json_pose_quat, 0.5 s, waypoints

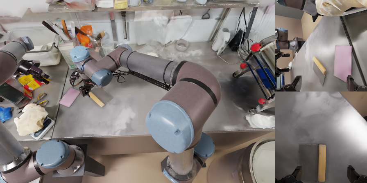R 342 188 167, 3 4 -100, -70 71 0, 88. L 449 489 147, -35 -79 -50, 21 46 -87, 87. Camera -143 -31 923, 53 -3 -85, -6 -100 0
{"right": {"position": [0.342, 0.188, 0.167], "rotation": [0.023, -0.379, 0.925, 0.012], "gripper": 0.088}, "left": {"position": [0.449, 0.489, 0.147], "rotation": [0.104, -0.181, -0.847, 0.489], "gripper": 0.087}}

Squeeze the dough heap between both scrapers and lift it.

{"done": true}
